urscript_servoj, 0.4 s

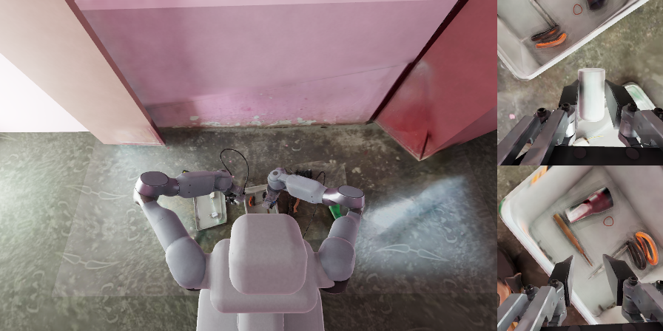R joints -7 62 -64 80 -22 11 -66, 374 -60 119, -15 12 -98, 42 91 5, 32. L joints -18 -53 95 -92 -22 20 40, 383 119 160, -7 -18 -98, -91 41 -1, 25. Camera -27 28 1550, 42 1 -91, -1 -100 -2
servoj([-0.1162, 1.0747, -1.1087, 1.3984, -0.3785, 0.1886, -1.1433]) # right
rq_move(175) # right
servoj([-0.3085, -0.9216, 1.6522, -1.5977, -0.3893, 0.3501, 0.6997]) # left
rq_move(191) # left

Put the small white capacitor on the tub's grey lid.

servoj([-0.1668, 1.3135, -1.1581, 1.1719, -0.4410, 0.2133, -1.1397]) # right
rq_move(176) # right
servoj([-0.3688, -0.6980, 1.7461, -1.5880, -0.2806, 0.1343, 0.7278]) # left
rq_move(255) # left
